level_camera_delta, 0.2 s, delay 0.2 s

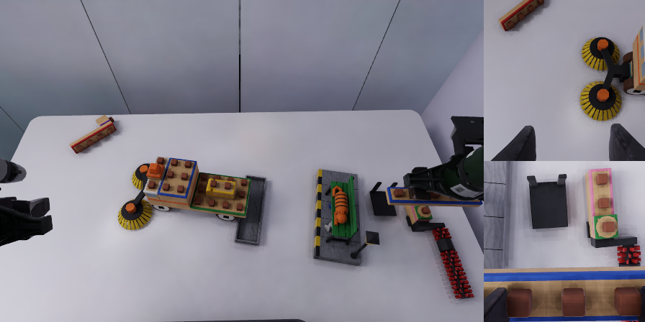R 356 492 259, 10 97 22, 99 -9 -7, 77. L -331 427 202, 4 72 70, 100 -1 -4, 46. Camera 704, 0 83 55, 100 0 0

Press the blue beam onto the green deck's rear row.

R505551521498495506460 L500500500500500500501
